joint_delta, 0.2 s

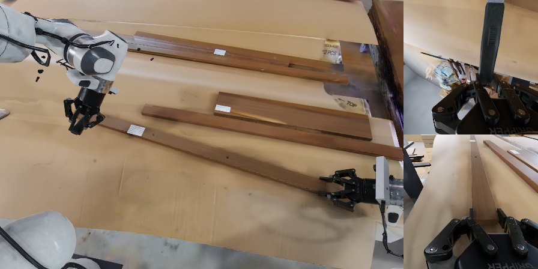R joints 101 -47 -133 -137 34 135 32, 421 -330 22, 14 89 -44, 99 -16 0, 49. L joints 42 32 -38 -112 45 93 154, 433 508 106, -57 42 -70, -6 -88 -47, 27. Camera 6 -20 812, 56 12 -82, 20 -98 -1

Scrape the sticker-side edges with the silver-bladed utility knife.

R500500500500500500500460 L500496495501499483507473
